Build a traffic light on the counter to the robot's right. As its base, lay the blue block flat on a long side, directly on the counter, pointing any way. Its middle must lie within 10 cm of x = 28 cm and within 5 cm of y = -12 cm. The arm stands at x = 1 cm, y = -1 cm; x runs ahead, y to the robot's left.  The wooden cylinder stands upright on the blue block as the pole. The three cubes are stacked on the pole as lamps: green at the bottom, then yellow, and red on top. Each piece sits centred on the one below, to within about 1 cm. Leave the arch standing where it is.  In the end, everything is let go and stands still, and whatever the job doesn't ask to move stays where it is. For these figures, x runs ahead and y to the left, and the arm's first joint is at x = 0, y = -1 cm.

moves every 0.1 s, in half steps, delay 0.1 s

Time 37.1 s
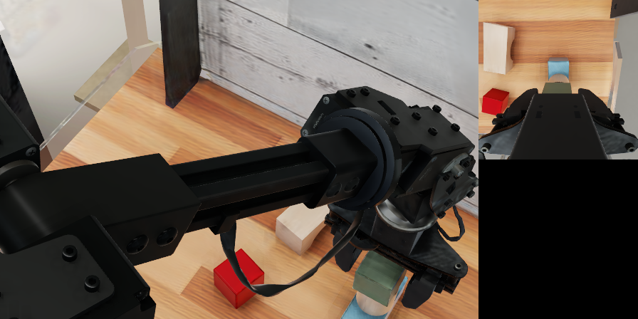C557 R524632313500600500417500555046

R493440507500492498508
R490424517502484496508
R468440533502480496505
R449468545502480496500
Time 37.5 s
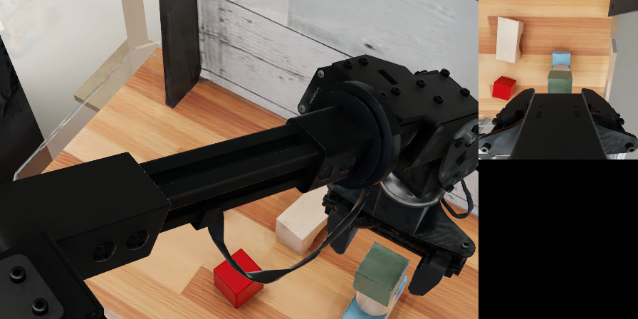C557 R523623314498600499414499551053

R458484536502484498500
R458504534500484500500
R452518539500480502500
R443526548500476500500
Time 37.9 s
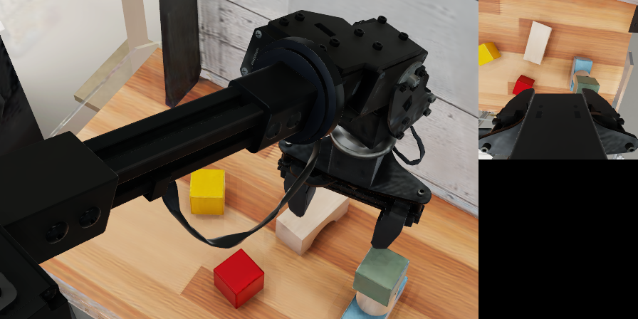C557 R515622320500600500409500541053

R438530550500474500500
R439534546500476502500
R441532544500476502500
R443532540500478502500
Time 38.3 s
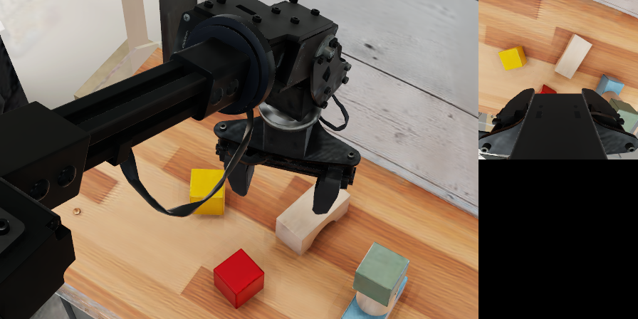C557 R505627329501600500403501525053

R448532539500480502500
R454528531498484502500
R472516521500490500500
R476514516500490500500
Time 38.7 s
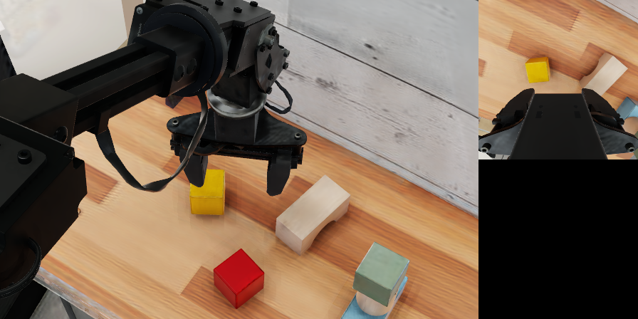C557 R497633335500600500401500513053

R478516516500490500500
R478518516500488502500
R481516512500490502500
R483512510500494500500
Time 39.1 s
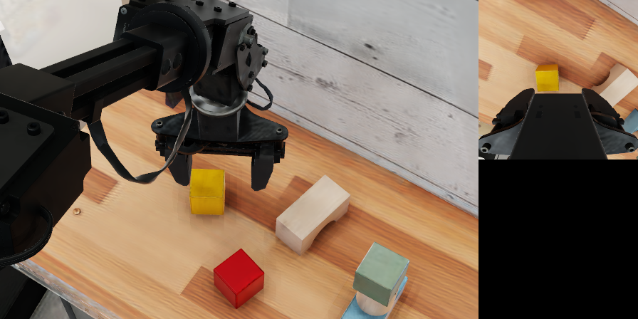C557 R494636338500600500400501508053

R485512510502494500500
R487512509
R487514505
R489512505500496502500
